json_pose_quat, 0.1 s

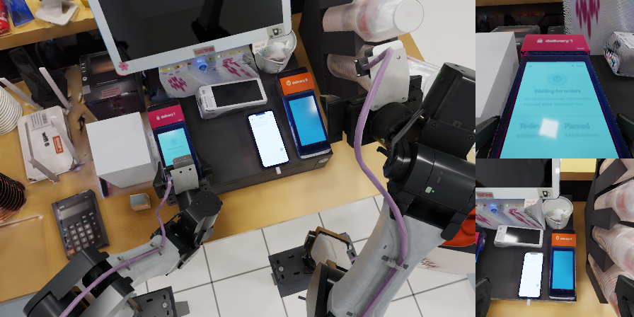R 203 -280 460, 82 2 -57, 2 -100 0, 89. L 292 23 146, 98 3 -20, 3 -100 -4, 82. Camera -26 -26 963, 33 -10 -94, -28 -96 0
{"right": {"position": [0.203, -0.280, 0.460], "rotation": [0.004, -0.885, -0.010, -0.466], "gripper": 0.089}, "left": {"position": [0.292, 0.023, 0.146], "rotation": [0.022, -0.776, 0.001, -0.631], "gripper": 0.082}}

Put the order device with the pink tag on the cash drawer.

{"right": {"position": [0.204, -0.280, 0.460], "gripper": 0.090}, "left": {"position": [0.294, 0.014, 0.128], "rotation": [0.000, -0.791, 0.012, -0.612], "gripper": 0.079}}
